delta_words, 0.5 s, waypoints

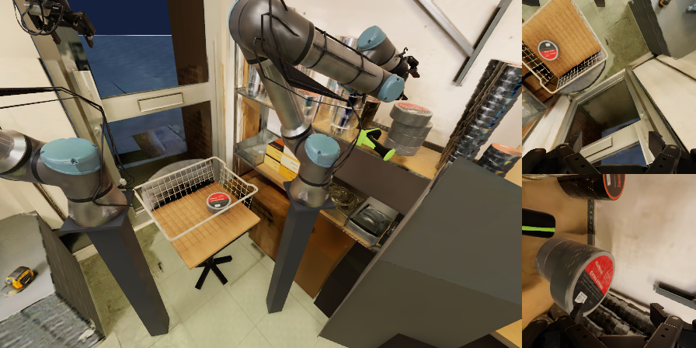R 611 201 878, 85 49 22, 35 -82 46, 88. L -603 162 835, -11 89 44, -98 -3 -20, 88. Camera 482, 6 61 79, 100 -10 0

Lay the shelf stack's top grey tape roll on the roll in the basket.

R left 9 down 98 near 3 tipaway 20 cw 9 tipright 2
